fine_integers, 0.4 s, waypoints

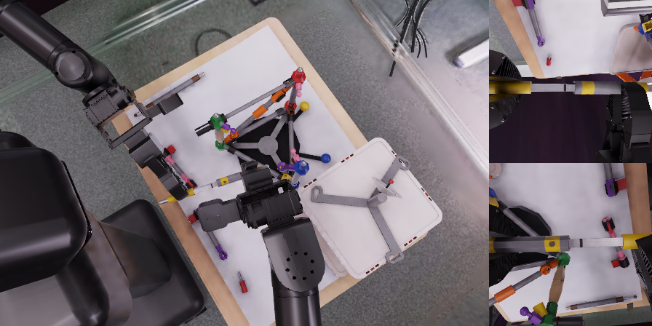R 386 -28 222, 12 46 -88, 20 85 48, 17. L 235 15 222, 12 -88 -45, -10 -46 88, 15. Camera 270 -193 1102, 13 21 -97, 85 -53 0
38580,-2791,22248,3460,29634,7540,1699,23454,1536,22236,20455,-282,1868,1492

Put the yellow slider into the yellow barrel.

38572,-2782,22252,3455,29659,7522,0,24522,1388,22301,20494,-304,1881,0
